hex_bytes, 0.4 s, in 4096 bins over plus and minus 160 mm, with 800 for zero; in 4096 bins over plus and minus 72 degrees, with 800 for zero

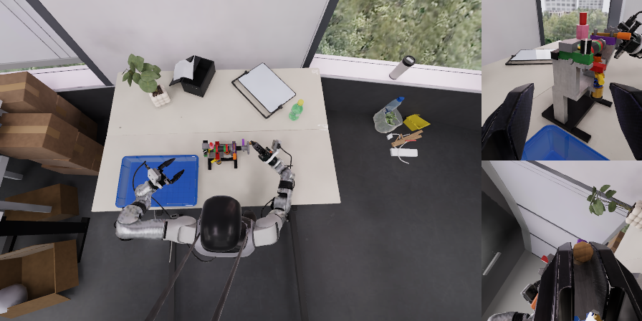R 66 875 357, -75 -37 55, -5 86 51, 13. L -253 852 244, 75 3 66, 66 1 -75, 59. Camera 1053, 1 95 30, 100 -1 0

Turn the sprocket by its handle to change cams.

79185B7977FF800803FFF8008067FE8047FF801483
